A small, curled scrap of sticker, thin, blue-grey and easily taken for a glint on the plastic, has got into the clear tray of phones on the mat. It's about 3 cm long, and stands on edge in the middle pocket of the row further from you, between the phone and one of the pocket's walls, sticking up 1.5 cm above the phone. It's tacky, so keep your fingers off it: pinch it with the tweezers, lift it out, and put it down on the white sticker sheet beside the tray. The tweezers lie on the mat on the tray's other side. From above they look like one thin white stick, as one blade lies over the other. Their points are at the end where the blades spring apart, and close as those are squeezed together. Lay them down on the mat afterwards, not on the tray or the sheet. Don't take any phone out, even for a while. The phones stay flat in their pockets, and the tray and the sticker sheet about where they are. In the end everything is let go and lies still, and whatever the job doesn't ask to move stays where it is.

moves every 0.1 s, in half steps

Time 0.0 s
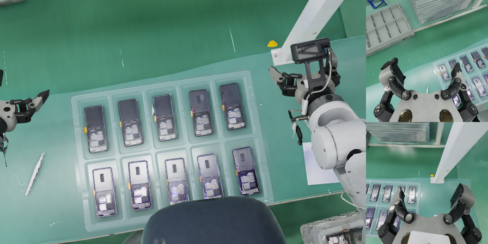C580 R564734328483556581598499521121e615745230 L414729312513557581598502483121e402741199

L496518485492502503492
L492538471481502504492
L488552458475502505479e461458462
L486556456473502506483e451446457
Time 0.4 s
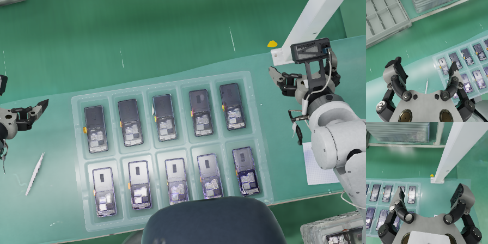C580 R564734328483556581598499521121e615745230 L413737306513567573598502480104e399737195

L484558455473504508489
L486558454473504506482
L486558454473502506484e467450473
L486554456473502506490e459438472
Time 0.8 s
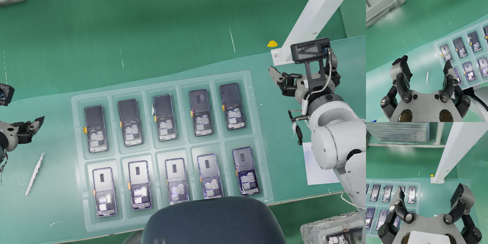C580 R564734328483556581598499521121e615745230 L410748298512580559597502478084e393729189

L484558453471504508483
L486562452471504506484
L488558454473504506489e473448488
L488556454473504506482e467434491
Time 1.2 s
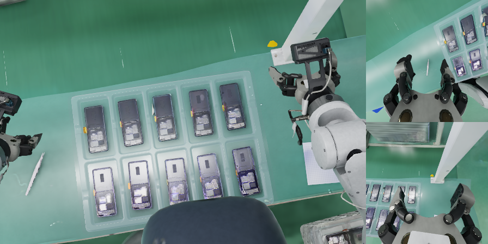C580 R564734328483556581598499521121e615745230 L408759289509590543597502475065e387720187

L482560451471504508484
L486558454473502506490
L488558456473502506491e476440513
L490562456471504506492e470424524
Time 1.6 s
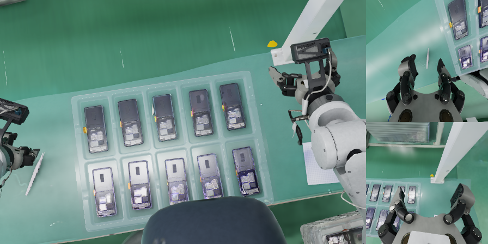C580 R564734328483556581598499521121e615745230 L406770280506597525596501472049e383710188

L484562457471504508495
L488560468473504506500
L493554481477502505500e496496542
L495546489481502505500e501514536
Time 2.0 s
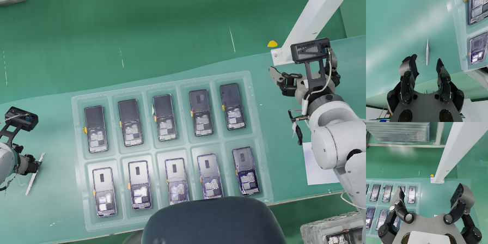C580 R564734328483556581598499521121e615745230 L404782274502600507595500470046e381705195

L495536493485502504500
L501526496490502501500
L500522498
L500520500e497490510
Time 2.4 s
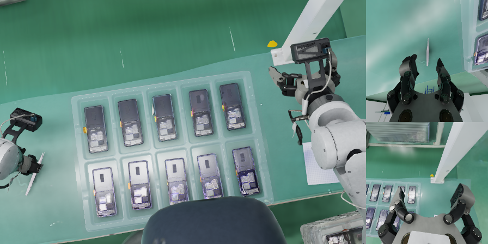C580 R564734328483556581598499521121e615745230 L404787273502600501595499469046e382709198

L500518500e494482511
L496514499
L498512500
L500512500
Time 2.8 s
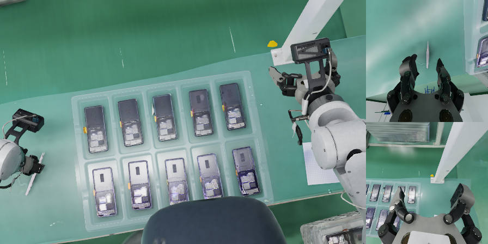C580 R564734328483556581598499521121e615745230 L403790273501600501595499469046e381707200

L500514500
L500514500e499492510
L500508498e497488510
L496500499
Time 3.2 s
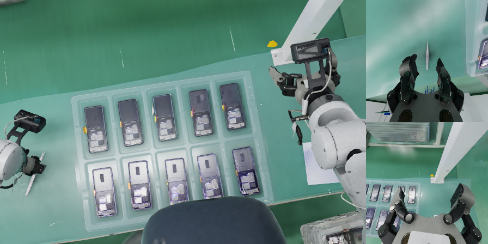C580 R564734328483556581598499521121e615745230 L404792273501600501595499469046e381707200

hold
hold
hold
hold
L500506500500502502478
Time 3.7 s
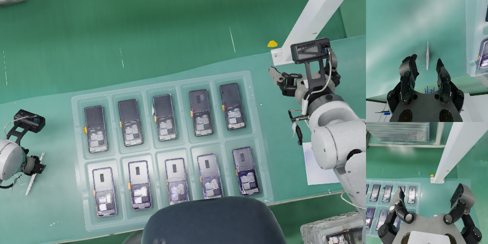C580 R564734328483556581598499521121e615745230 L403792273501600501595499469043e381707200

L500510498500502502478
L502510498498502500486
L502512498
L502512498500504500500e499494506
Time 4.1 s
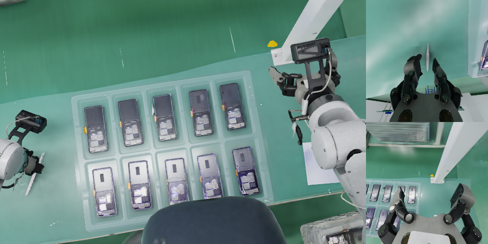C580 R564734328483556581598499521121e615745230 L404794273501600500595499468025e382708201

L502510498e497490506
L498508498
L500510500
L500510500
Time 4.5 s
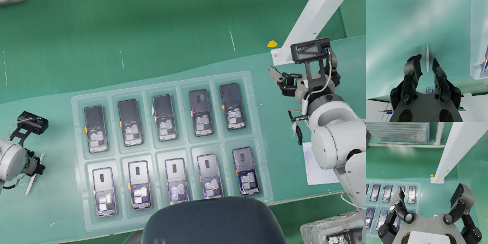C580 R564734328483556581598499521121e615745230 L404796272500600500594500467025e381707201

L502512500
L502514500
L502512498
L502508498e499494506
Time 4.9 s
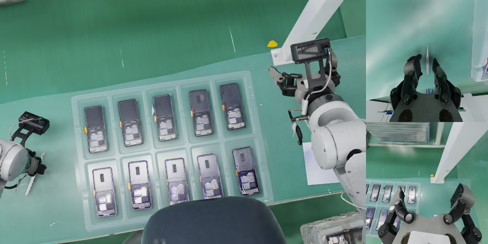C580 R564734328483556581598499521121e615745230 L404798272501600500594499467025e382708202

L502506500e497492506
L498504500
L498504500
L498504500
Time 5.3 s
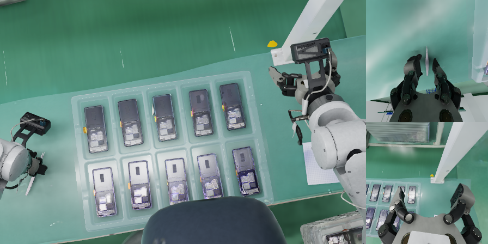C580 R564734328483556581598499521121e615745230 L404799272501600500594499467025e382707202

L498506500
L500506500
L502506500
L502506500
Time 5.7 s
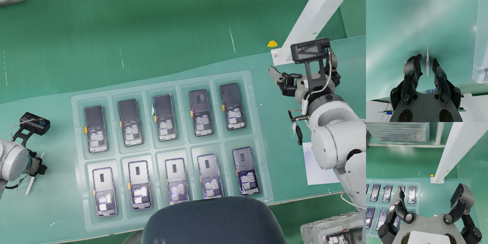C580 R564734328483556581598499521121e615745230 L404800272500600500594500467025e382708203

L502506500
L502506500
L502508498
L502508498e499492506
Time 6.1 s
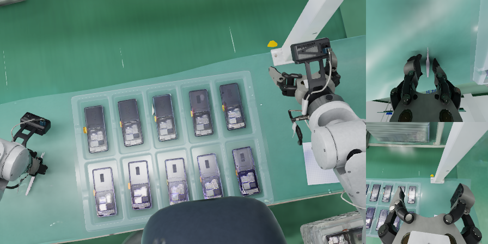C580 R564734328483556581598499521121e615745230 L404801273500600501594500467025e382708203

L502508498e497492506
L500500500
hold
L500498498
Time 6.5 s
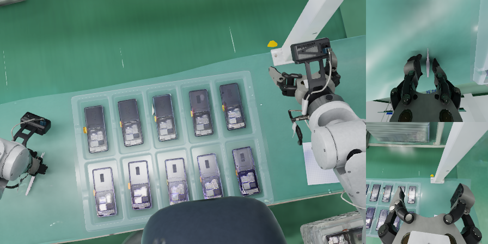C580 R564734328483556581598499521121e615745230 L404801273500600500594500467025e381707204

hold
hold
hold
hold
L502500500500500500476
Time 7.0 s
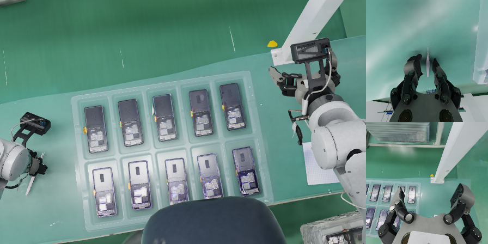C580 R564734328483556581598499521121e615745230 L404800273500600500594500467020e381707203

L500500500500500500476
L500500500500500500486
L500500500500500500494
L500500500500500500494
L500500500500500500494
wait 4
R493502495497498504491 L509476505500498498494
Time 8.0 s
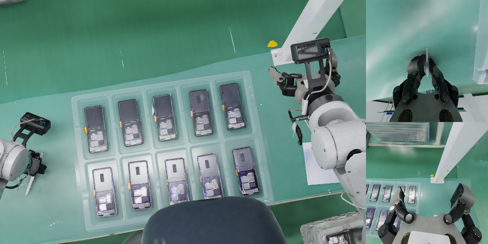C580 R563734328483556581598499521120e615745230 L404800272501600500594499467008e381706204

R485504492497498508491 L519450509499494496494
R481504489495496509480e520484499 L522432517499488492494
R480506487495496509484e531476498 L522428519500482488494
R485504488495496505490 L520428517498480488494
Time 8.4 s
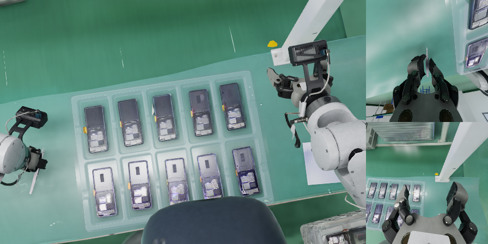C580 R560735326477558578597507523099e617743230 L409788274508600498597492477008e381704204

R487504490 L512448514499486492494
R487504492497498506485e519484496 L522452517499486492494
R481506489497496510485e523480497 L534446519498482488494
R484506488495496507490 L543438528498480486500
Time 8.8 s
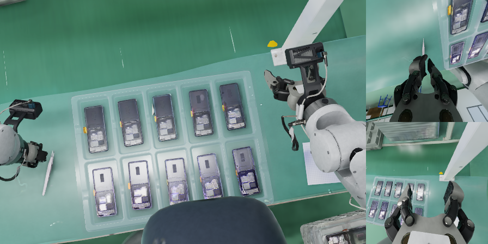C580 R556735324472558576596512526085e620741229 L414777277516599497598484489000e380702205

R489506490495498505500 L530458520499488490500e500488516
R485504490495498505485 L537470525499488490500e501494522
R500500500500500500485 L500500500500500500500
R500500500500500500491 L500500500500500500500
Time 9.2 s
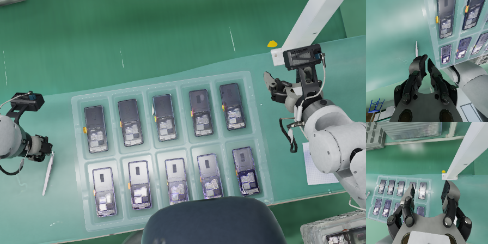C580 R555736323470559575595515526071e620741229 L418773279521598498598479494000e381702208

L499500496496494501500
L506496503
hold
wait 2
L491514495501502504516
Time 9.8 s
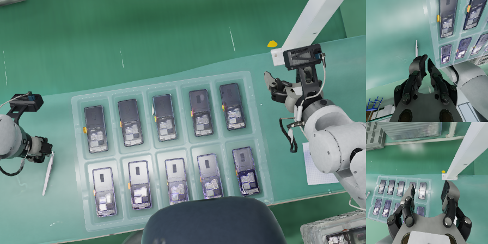C580 R555736323470559575595515526070e620741229 L418773279520598498598480496001e381702207

L484528488503506508516
L477546473502508512540
L476554470502510514532
L483540475501508510520
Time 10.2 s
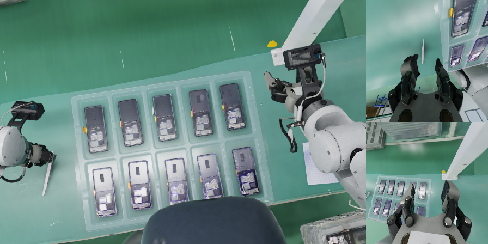C580 R555736323470559575595515526070e620741229 L414782276512599499599488490042e380701205

L492534483501506508505
L491534489501506508500
L496536487501504508500
L499530492501504506500
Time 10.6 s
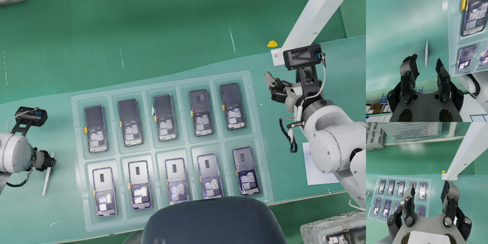C580 R555736323470559575595515526070e620741229 L412788274505600500599495487044e380701205

L501522494
L501518496500504502500e499496506
L500516498501502504500e499496508
L498512500
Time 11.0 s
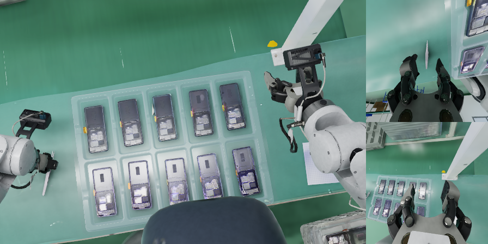C580 R555736323470559575595515526070e620741229 L412791273503600500599497485044e380702206

L500512500502502502500
L502514500500504502500
L502514498499502504500
L500510498
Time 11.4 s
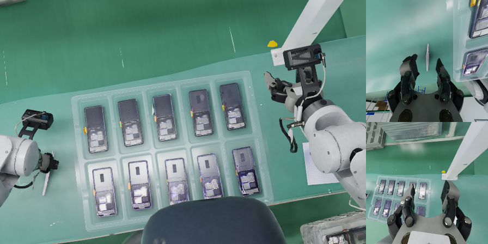C580 R555736323470559575595515526070e620741229 L412793274501600501599499484044e381703206

L500504498
hold
hold
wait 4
L500506500500502500480
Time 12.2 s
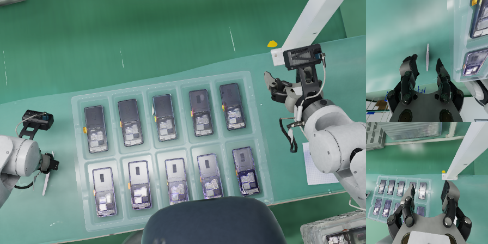C580 R555736323470559575595515526070e620741229 L412794273501600501599500484041e381703206

L500510500500504500480
L500512498500504500486
L500512500
L498514500
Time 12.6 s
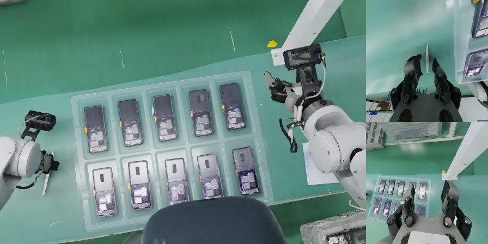C580 R555736323470559575595515526070e620741229 L412796273501600501598500482025e381704207

L498512500
L498512498
L500512500
L500514500
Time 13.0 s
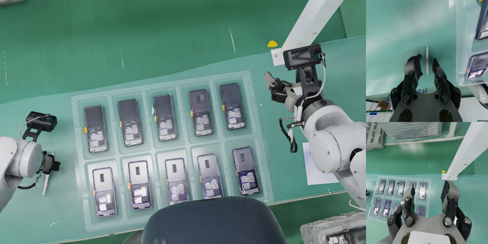C580 R555736323470559575595515526070e620741229 L412799273501600501598500482025e381705207

L500510500
L498506500
L498504500
L498506500
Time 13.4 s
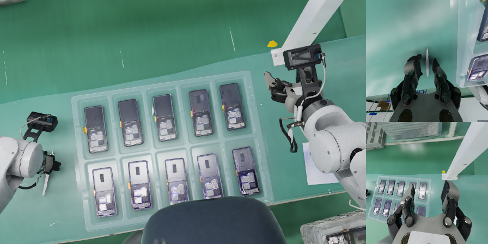C580 R555736323470559575595515526070e620741229 L412800273501600501598500482025e381706207

L500506500
L500506500
L500504500
L498504500
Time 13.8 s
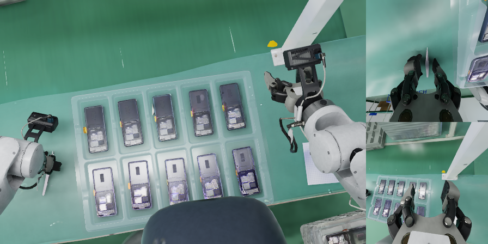C580 R555736323470559575595515526070e620741229 L412801273501600501598500482025e382706207

L500500500
hold
L500498500
L500496498
L500494498
L498496500
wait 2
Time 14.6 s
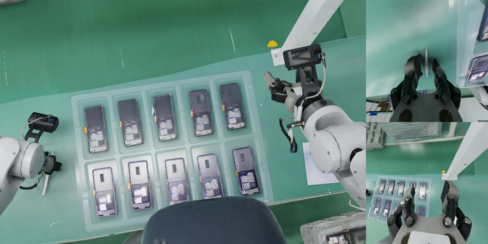C580 R555736323470559575595515526070e620741229 L412800273501600501598499481025e382706207

L498498500500500500476
L498498500500500500476
L498498500500500500487
L498498500500500500493
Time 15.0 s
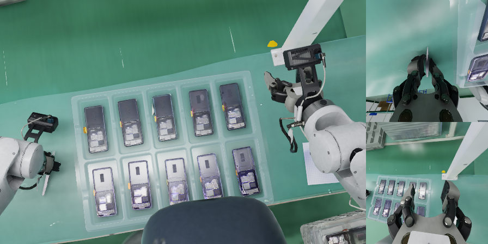C580 R555736323470559575595515526070e620741229 L412800273501600501598500482008e381706207

L500498500500500500493
L500500500500500500493
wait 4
R494502497498498502460 L507476505500498498493
R489504492497498506460 L517452508499494496493
R485502492497498508460 L520434517499488492493
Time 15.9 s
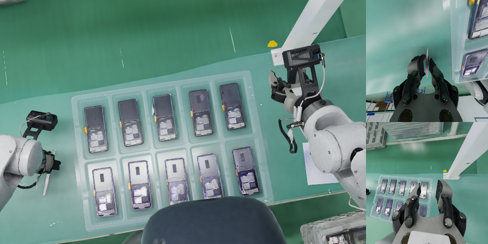C580 R554737322468560574595518527033e619741229 L415794273503600500599497485008e381704207

R483504490497496508477e515486496 L522430517500484488493
R481504489497496508488e519482496 L520428517500480486493
R493506493 L511454512499488492493
R489504492497498504500 L516458514499488492493
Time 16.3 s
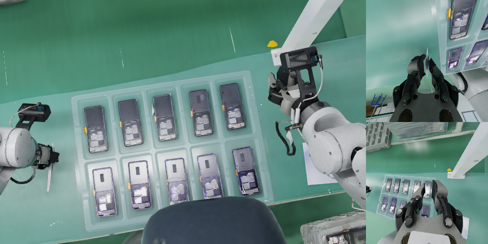C580 R551737321464560572593523528016e621740228 L418783276512599499599488496008e380701207

R485504490497496506500 L530448516498484488493
R482504487495496507500e505498497 L537436525500482484493
R489502492497498506500e508492497 L524460517499490490493
R491502495499498504500 L532472520499490492493
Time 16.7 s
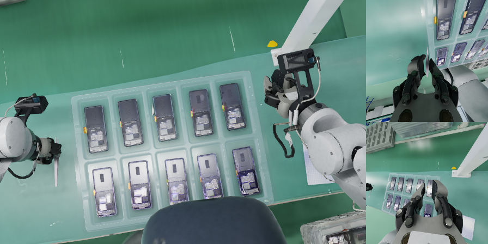C580 R548738319460560569592528529016e621740228 L424774279520598499598480506008e381701209

R487504492497498506500 L549472527498482488493e506506529
R482506487495496507500 L562466535498480484493e508506533
R489502492497498506500 L533480523499490492494
R489502492499498504500 L539490524499490492493
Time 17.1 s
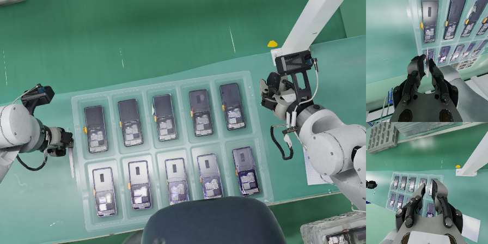C580 R546739317457560567590532530016e620741227 L434769284528596500595472517008e382703214

R485502490497496506500 L553494529498484488494
R482504487497496508500 L568490537498482484493
R489502494497498506500 L541492526499488490494e509502525
R487504492497498506500e503498496 L543492524499490490494e509500525
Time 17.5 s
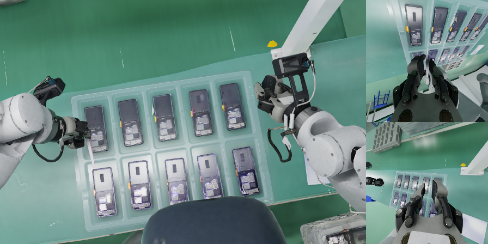C580 R543739316453559565588537531016e619742226 L444767289536593502589464527008e384706219

R485504492497496508500e503500496 L550494531497484490494
R485506490497496506500 L566492537496482485494
R491504495 L541494524497488490494
R489504494497498506500 L541494524499488490493
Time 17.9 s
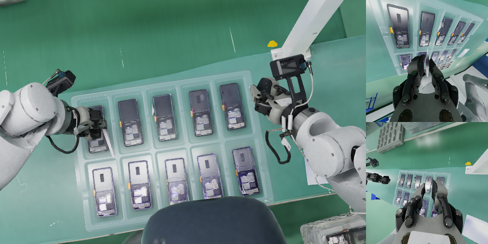C580 R540740314449559563586540532016e619743226 L454765295543590505583458537008e387710225

R483506492497496508500 L552494531498482488494
R483506492495496507500 L568492534496482483494e524526532
R491504495 L541496522497490490494e513510520
R489504494497498506500 L539496522497490492494
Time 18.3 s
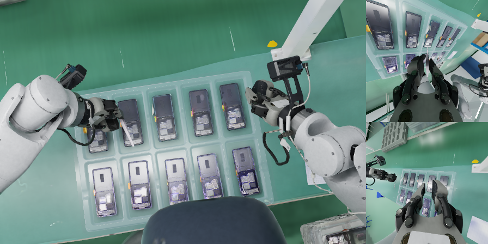C580 R538741313445558560583545532016e618744225 L464764301550586508574452546008e391713229

R485506494497498508500 L554494532498482488494
R483508492497498508500 L568494534498482486494
R489504494 L535498521497490494494
R487504494497498506500 L537498521497490494493
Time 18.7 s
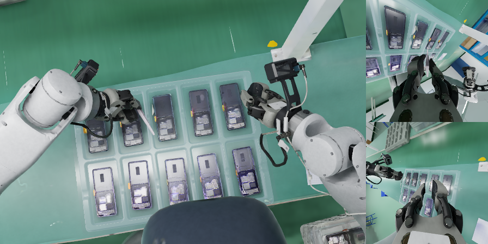C580 R535742312442557559581549532016e616746224 L475762306557581513565447555008e393711235

R483506494497496508500 L550494531497484490493e516496528
R481510493495496507500 L566494533496482485494
R488508496497498506500 L539496522497488492494
R488506498497498506500 L542496520497490492494
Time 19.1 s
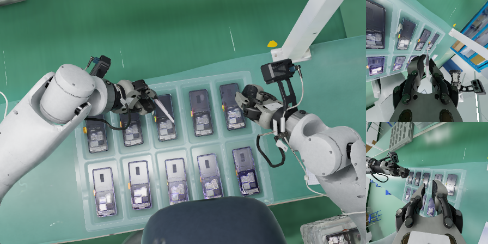C580 R532743311438555556578553533016e614747223 L485761312561577517554443562008e397713239

R484508500495496505500 L553496529498484488494e525512524
R482510500495496507500 L568492534496482483494
R488506498499498506500 L540498520497490492494
R490506503499498506500 L542496520497488492494
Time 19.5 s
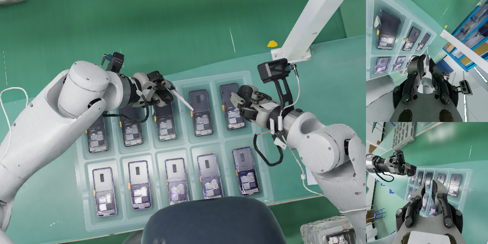C580 R529745311435554554575557533016e612749223 L495760318565572523542440568008e402716243

R487510504497498506500 L549496529497484490494e523504521
R489510507495498505500 L557494524498486488494e523498525
R489506505497496506500 L539498522499488492494
R494502503 L523500511499494496494
